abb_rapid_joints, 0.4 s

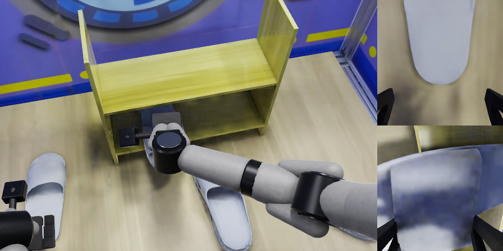R joints -27 -6 -55 -67 -49 59 -44, 539 44 105, 45 -4 -89, 89 -12 45, 62. L joints 19 34 19 -123 -8 79 -43, 371 385 81, 30 -3 -95, -8 -100 1, 89. Camera 28 104 941, 54 -12 -84, -22 -98 0
T_ROB_R: MoveAbsJ [-26.6,-5.7,-54.9,-66.8,-49.1,58.6,-43.9], vmax, fine, tool0;
T_ROB_R: g_MoveTo 61.9;
T_ROB_L: MoveAbsJ [18.5,33.9,18.6,-122.8,-7.6,79.4,-43.0], vmax, fine, tool0;
T_ROB_L: g_MoveTo 89.2;

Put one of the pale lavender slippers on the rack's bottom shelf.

T_ROB_R: MoveAbsJ [-26.4,-6.5,-54.2,-65.6,-49.5,57.6,-43.2], vmax, fine, tool0;
T_ROB_R: g_MoveTo 20.8;
T_ROB_L: g_MoveTo 89.9;
